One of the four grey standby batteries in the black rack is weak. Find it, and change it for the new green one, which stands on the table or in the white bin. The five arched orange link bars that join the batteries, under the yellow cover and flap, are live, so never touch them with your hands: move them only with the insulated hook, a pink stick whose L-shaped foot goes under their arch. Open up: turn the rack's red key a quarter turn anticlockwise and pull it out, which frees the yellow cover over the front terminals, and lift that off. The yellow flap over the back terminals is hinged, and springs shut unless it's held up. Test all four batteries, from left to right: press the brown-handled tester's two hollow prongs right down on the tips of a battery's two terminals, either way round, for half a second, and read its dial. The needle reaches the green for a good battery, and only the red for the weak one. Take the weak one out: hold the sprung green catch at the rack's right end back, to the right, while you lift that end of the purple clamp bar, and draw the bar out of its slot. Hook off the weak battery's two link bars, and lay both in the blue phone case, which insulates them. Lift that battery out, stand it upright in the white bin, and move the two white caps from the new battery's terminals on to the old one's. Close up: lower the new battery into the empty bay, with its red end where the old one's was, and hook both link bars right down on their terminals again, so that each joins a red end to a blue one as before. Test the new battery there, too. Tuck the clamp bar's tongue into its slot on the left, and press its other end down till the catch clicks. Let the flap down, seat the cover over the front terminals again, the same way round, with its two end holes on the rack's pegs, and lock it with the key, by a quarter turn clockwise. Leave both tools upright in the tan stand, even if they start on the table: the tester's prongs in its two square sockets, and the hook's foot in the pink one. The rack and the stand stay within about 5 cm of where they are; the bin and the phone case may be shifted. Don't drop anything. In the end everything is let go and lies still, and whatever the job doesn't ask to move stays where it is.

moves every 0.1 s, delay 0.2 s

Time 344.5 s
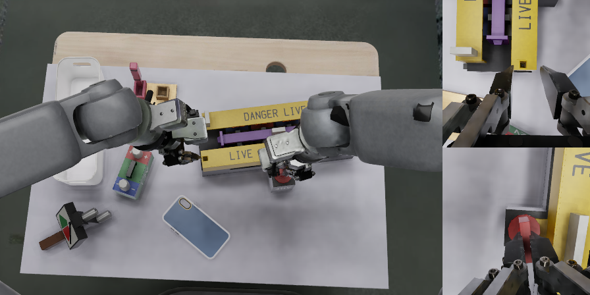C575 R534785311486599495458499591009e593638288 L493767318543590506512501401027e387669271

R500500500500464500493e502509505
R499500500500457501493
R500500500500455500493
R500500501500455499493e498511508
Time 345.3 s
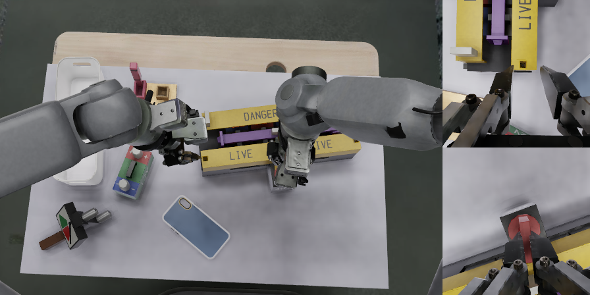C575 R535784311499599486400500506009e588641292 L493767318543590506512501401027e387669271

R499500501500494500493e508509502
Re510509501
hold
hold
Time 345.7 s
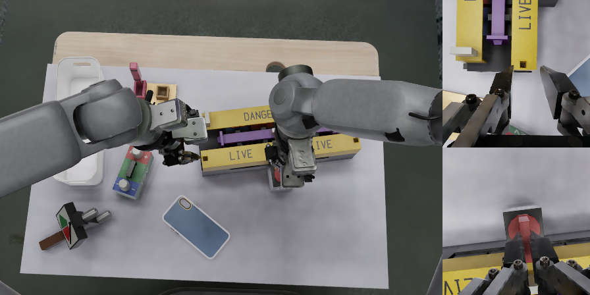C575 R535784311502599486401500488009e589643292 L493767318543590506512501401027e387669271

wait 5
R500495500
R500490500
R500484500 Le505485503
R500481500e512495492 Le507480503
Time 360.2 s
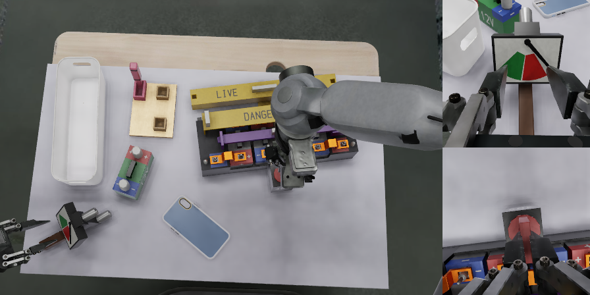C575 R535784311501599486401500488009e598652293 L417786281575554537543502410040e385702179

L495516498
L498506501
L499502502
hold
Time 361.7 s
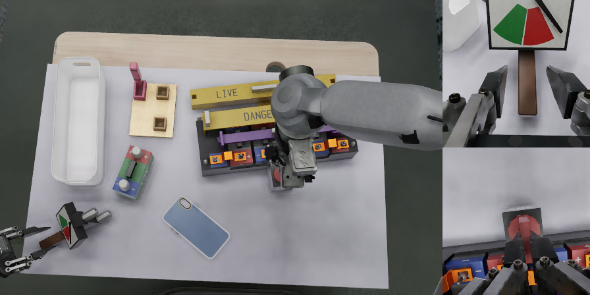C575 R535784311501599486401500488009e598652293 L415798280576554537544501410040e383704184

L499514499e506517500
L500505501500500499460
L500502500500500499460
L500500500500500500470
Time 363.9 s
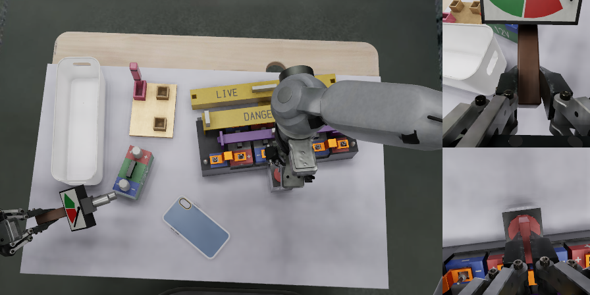C575 R535784311501599486401500488009e598652293 L421778291566563541526531409020e386703177

L546467552529523530490
L548469551528524530490
L548472549526524531490
L548477550524525532490
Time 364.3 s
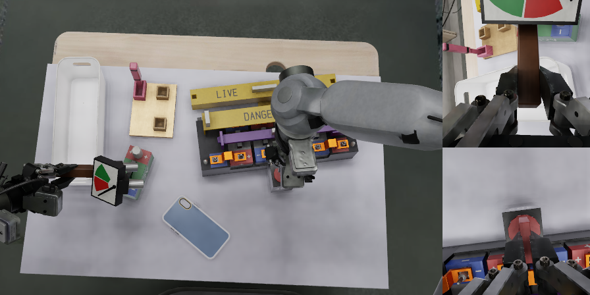C575 R535784311501599486401500488009e598652293 L434767312548574548478563426020e381701189

L548482549522526533490
L547490549519526536490
L545495549517526538490
L540501544514523535490
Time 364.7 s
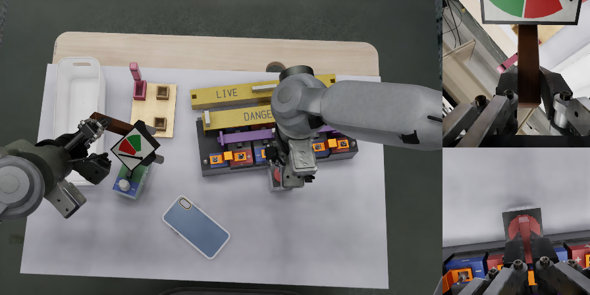C575 R535784311501599486401500488009e598652293 L449759334528576559426556463020e373685221

L532506540511519532490
L524509533508515526490
L520509529506512520490e540487552
L510516518504507512490e526500533
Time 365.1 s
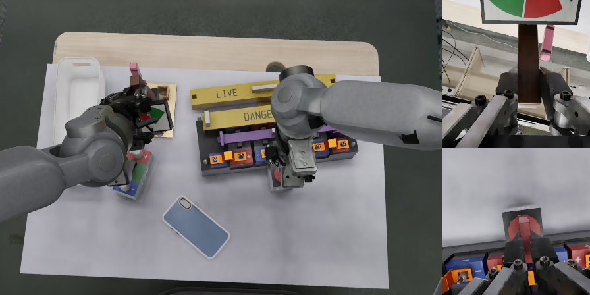C575 R535784311501599486401500488009e598652293 L464760352511574566401516498020e385662263

L506520511502503506490
L500519504
L500514502
L499506502
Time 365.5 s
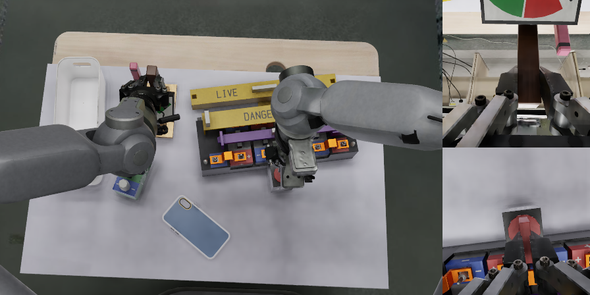C575 R535784311501599486401500488009e598652293 L468766358506573568400500508020e395660278

L500502501
L500499502
L500499502
L500498502
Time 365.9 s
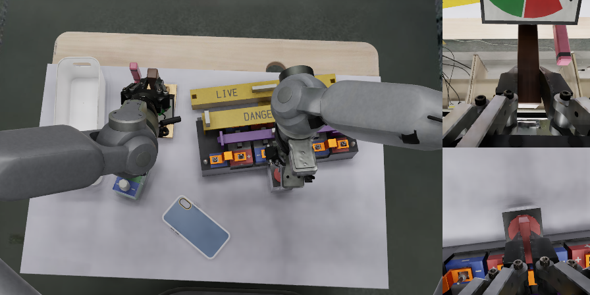C575 R535784311501599486401500488009e598652293 L468769358505573568400500507020e396661279

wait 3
L502500501
L503501501499500500490
L502503500
L501504500
L501503500
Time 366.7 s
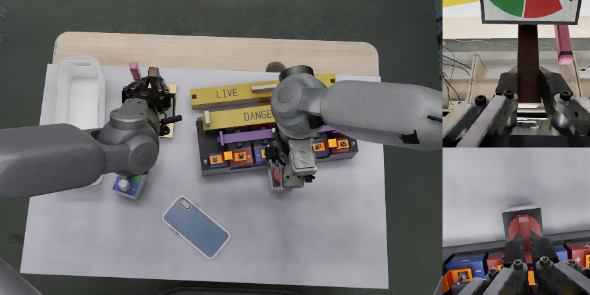C575 R535784311501599486401500488009e598652293 L468769359505573568400500507020e397661280

L501504500
L500505500
L500504500
L500504500
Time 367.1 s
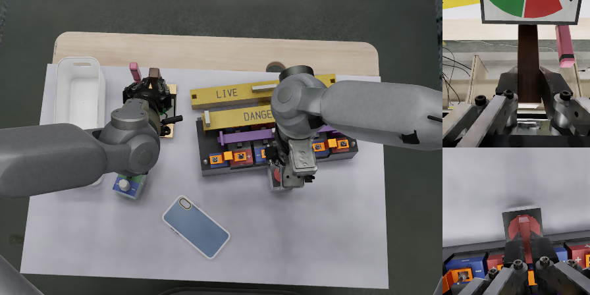C575 R535784311501599486401500488009e598652293 L468770359505574568400500507020e397662281

L500505500
L500506500
L500504500
L500504500
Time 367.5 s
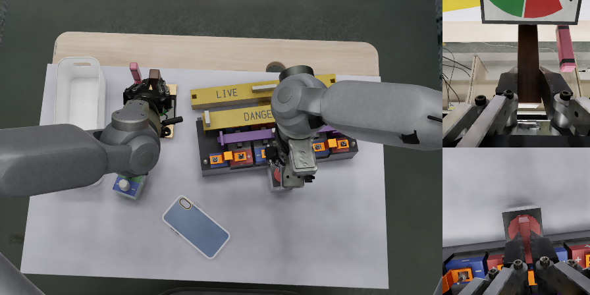C575 R535784311501599486401500488009e598652293 L468772359505574567400500507020e397662281

L500505501
L500506500
L500504500
L500504500
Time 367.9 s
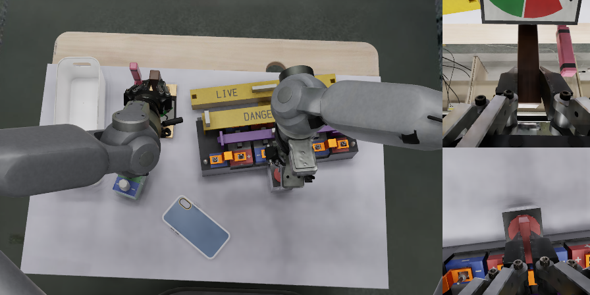C575 R535784311501599486401500488009e598652293 L468774359505574568400500507020e398663282

L501505501
L500505500
L500503500
hold
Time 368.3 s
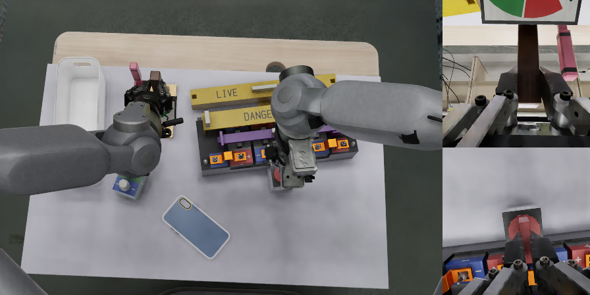C575 R535784311501599486401500488009e598652293 L468775359505574567400500507020e398664283

hold
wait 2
R500500500501500500519 L500500500500500500525
R500500500501500500519 L500500500500500500525
R500500500500500500516 L500500499500500500522
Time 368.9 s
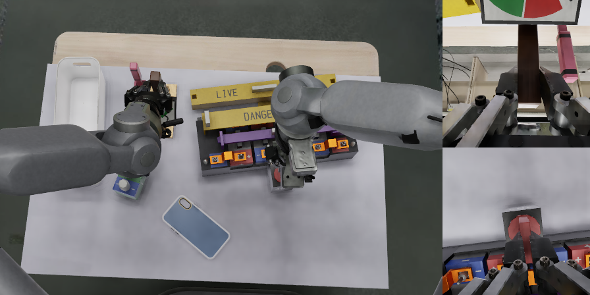C575 R535785311502599487401500488010e598652293 L468775359505574568400500507021e398664283

R500500500500500500506 L500501499500500500509
hold
hold
hold
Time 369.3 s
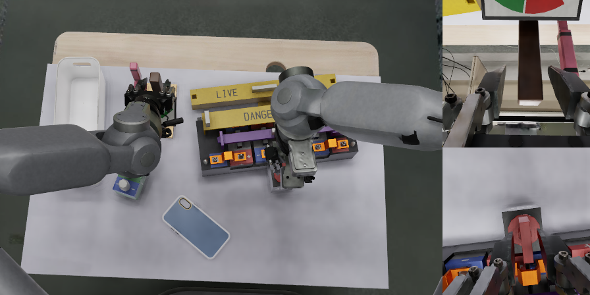C575 R535785311502599487401500488027e598652293 L468775360505573568400500507043e398664283

hold
R500493500 L500494499
R500487500 L500488499
R503480502500503500500 L500477501
R504477504499505501500 L500471501
R512478513497515503500 L500473501498497498500
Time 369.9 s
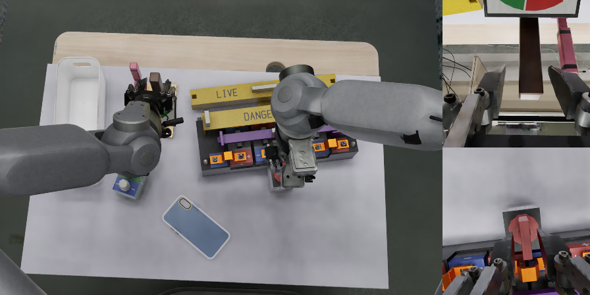C575 R535782311502599486401500489027e599650292 L468773359505574567400500508044e398663282

R519482520496526504500 L500480500494493495500
R533488532494539505491 L500483501486482488500
R540492536492547507491 L499482503480473482500
R546498541491552507487e543521477 L501480508476466478500
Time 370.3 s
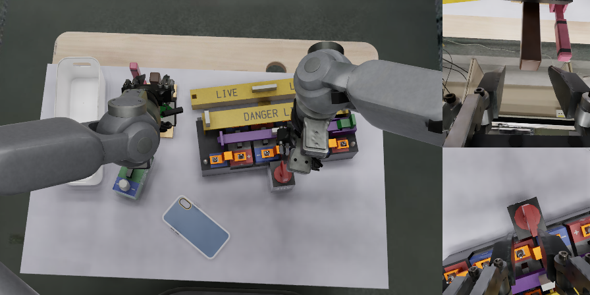C575 R540773316489597480403494524025e608649286 L468765356504582558401509494044e396659278

R546503539490554507492e541525477 L499483508472461476500
R542506534491551508491 L499489509470460475500
R540505532492546507494 L497495509470460474500
R533506525493537506490 L495501508471461476500
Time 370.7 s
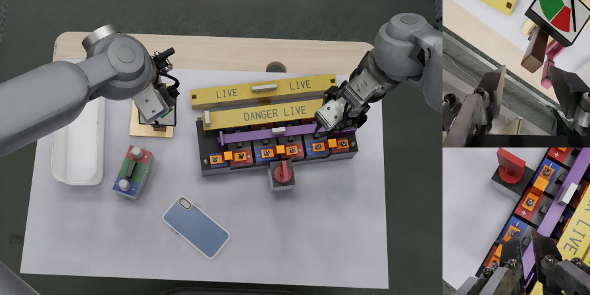C575 R555773332465592484446494584011e621655279 L470760355514596525426526438044e396661279

R527508521494529505494 L494504507472462477500
R517514512496518503500 L495506506476469481500
R512520506498509501500 L494506505481475485500
R505519501499504500500 L497504503487483490500
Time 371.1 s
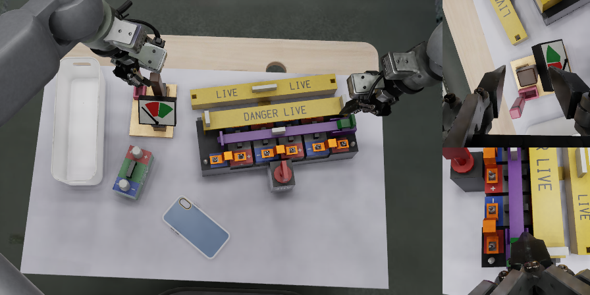C575 R565775341454589494485499599000e628661274 L471760356541591500475512404044e396669281

R502516500 L497503503492489494500
R501509499 L499501502497495497500
R501504499
hold
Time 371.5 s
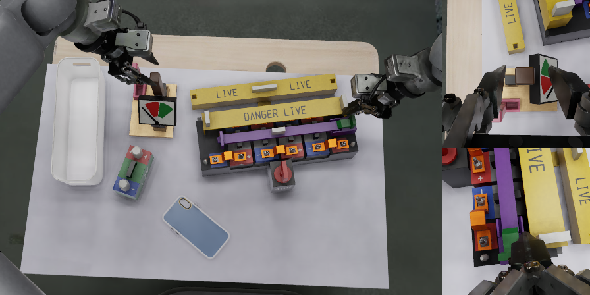C575 R566781342454588495489500599000e629663275 L470762357550587497492501400044e395673281

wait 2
R500500504500500502500 L501506500
R499498508499500504500 L501514500
R499495517499501509500 L500526500
R497491525499502513500 L500534500
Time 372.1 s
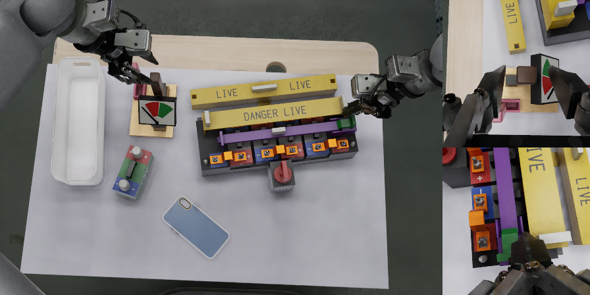C575 R566781342452587494489500599000e628665275 L470763357551586498493501400044e395675281

R499494531499504516500 L499529499
R499497534500504517500 L498520499
R500505534500505518500 L499509500500501500460
R500510533500505518500 L499503500500501500460
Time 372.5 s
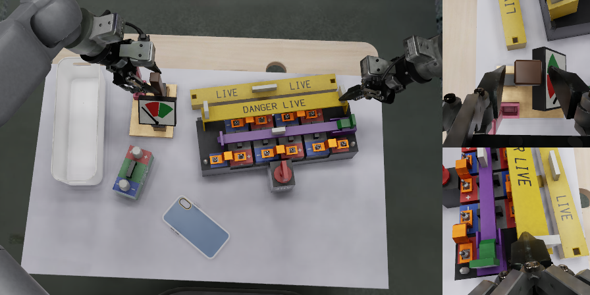C575 R564778350435576493490501600000e626673280 L471774357551586497493501400044e396678283

R501515527500504515500 L499501500500500501466
R502517523500504513500 L499500500500500501479
R502514515500503509500 L499500500500500500479
R503512510500502505500 L499501500500500500479
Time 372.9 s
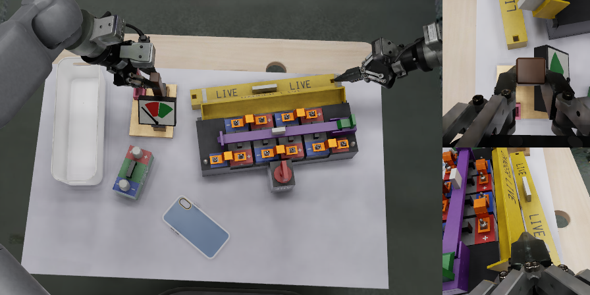C575 R562780363417555496495500600000e618692286 L471775357551586497493501400022e396679283

R502505504
R501503502
hold
hold
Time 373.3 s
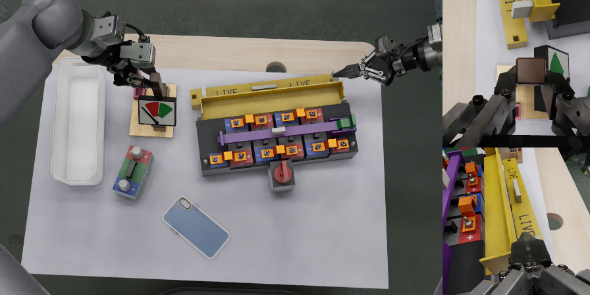C575 R562783365414552497497500600000e613701289 L471775357551586497493501400022e396679283

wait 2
L499494500
L500489500
L500481500
L501475501
L502472502
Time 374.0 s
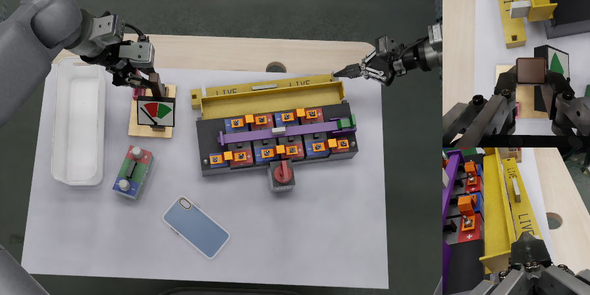C575 R562783365414552498497500600000e613701289 L470773356550586497493500400022e396678283

L503472502
L512471497
L519470492500498499490
L532462484500497499490
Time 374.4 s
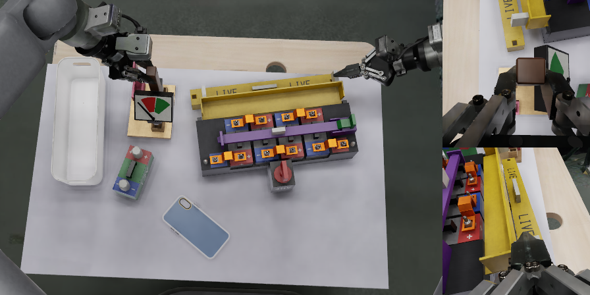C575 R562783365414552497497500600000e613701289 L470765356550587497493500400022e395675281

L539456480501496499490
L549460474502496499490
L552469471501496499490
L555485466500496499490
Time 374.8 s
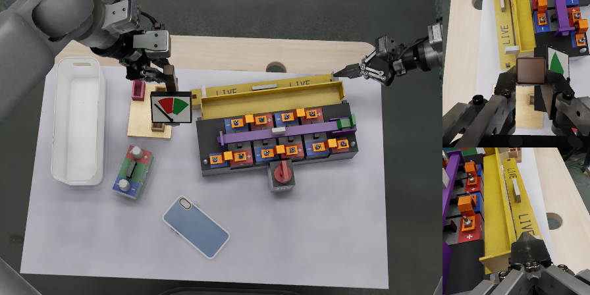C575 R562783365414552497497500600000e613701289 L482752351550586500500500400022e394670280

L557495467501495500490e512489509
L550502468500497500490e514487511
L539505472500498501490
L524510485
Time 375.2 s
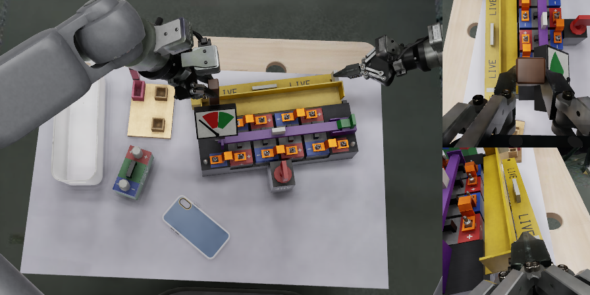C575 R562783365414552497497500600000e613701289 L504747340551586505509500400022e396667281

L516515489e508493506
L507515495e507487503
L500512498
L500504501
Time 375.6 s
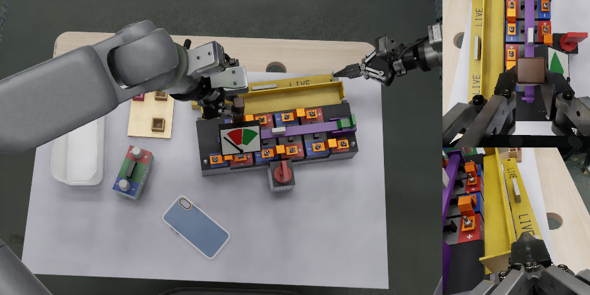C575 R562783365414552497497500600000e613701289 L513752335550586506511500401022e400666285

Le501494499
L501498500e501494499
L501497501
L502496501
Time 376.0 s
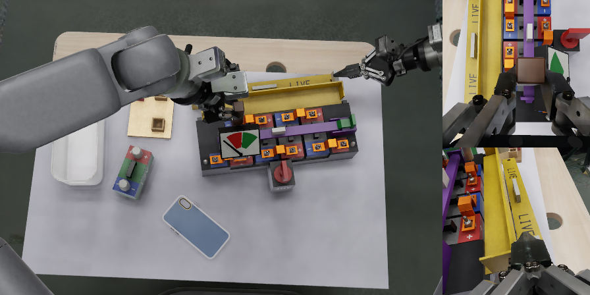C575 R562783365414552497497500600000e613701289 L513755334550587505511500401022e402664286

L502497501
L501497501
L501497500
L501497500
L502496501
L502496501
L501496501
L501496501
L502497501
L502497501
L501497501
L501497501
L501497501
L501497501
L501497501
L501497501
L501498500
L501498500
hold
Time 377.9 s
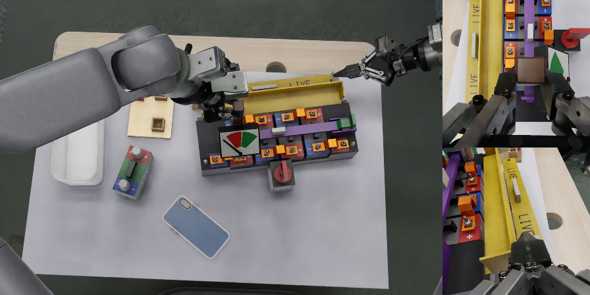C575 R562783365414552497497500600000e613701289 L513755335550586506511500401022e402663286

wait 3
L502502500500499499490
L503504500
L502508499e506489501
L501510499e509484502
L497511500
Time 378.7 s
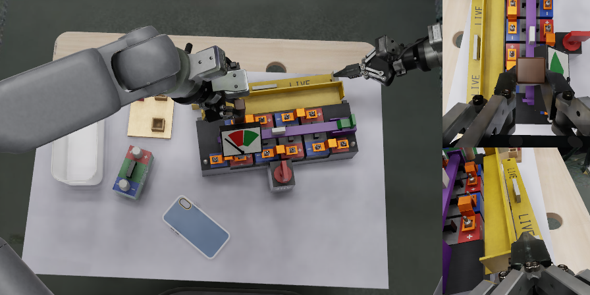C575 R562783365414552497497500600000e613701289 L514755335551586506512500401022e402663286

L497510500
L498509499e506490500
L497510498e507486500
L496507498
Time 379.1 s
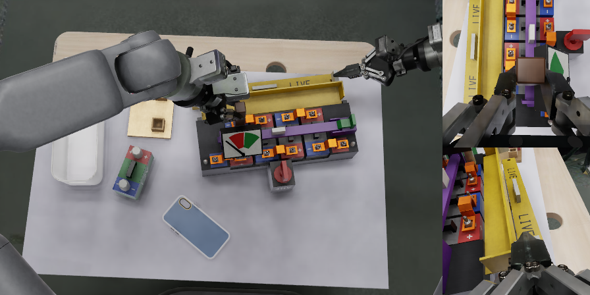C575 R562783365414552497497500600000e613701289 L514758335552585507512500401022e404659286

L496506498
L497504498
L497504499
L498504499
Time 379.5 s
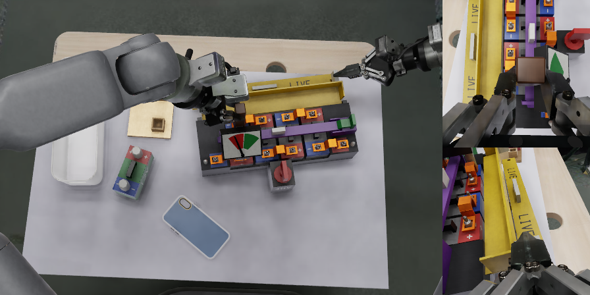C575 R562783365414552497497500600000e613701289 L514759335552585507512501401022e406656286

L498504499
L498504499
L497504499
L497504499
L498503499
L498503499
L497504499
L497504499
L498503499
L498498499
L497493499
L499484499
L502478499e506476493
L513481502e516475499
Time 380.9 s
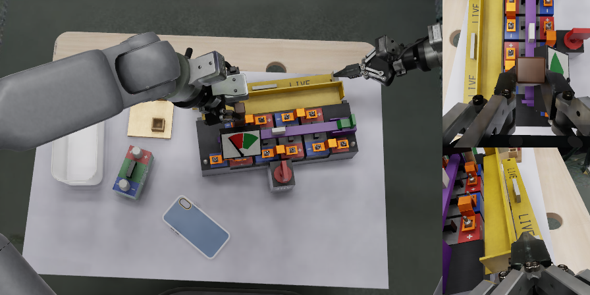C575 R562783365414552497497500600000e613701289 L513757334550586506512500401022e407654286

L520488504
L527494505
L532495506
L527499504e527488510
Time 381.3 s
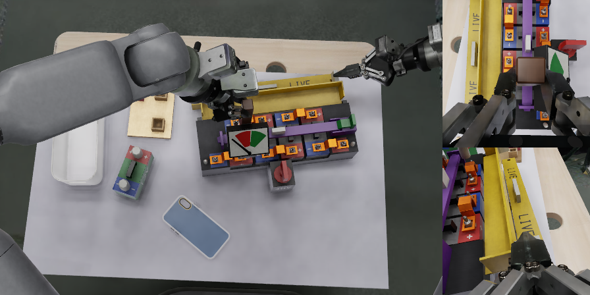C575 R562783365414552497497500600000e613701289 L518752335550586506512500401022e412648287

L518501504e524486506
L506505504
L502507504
L501505501
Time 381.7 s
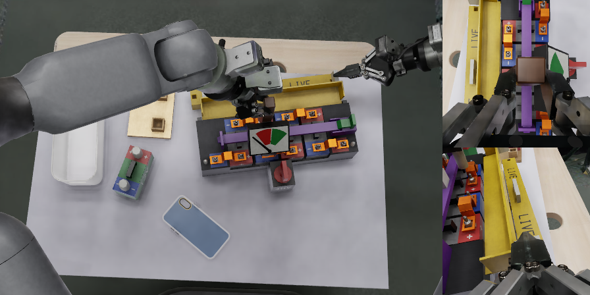C575 R562783365414552497497500600000e613701289 L527752336551586506511500401022e420645291

L501502501e504496500
L502499501e504495499
L501498502
L501497502
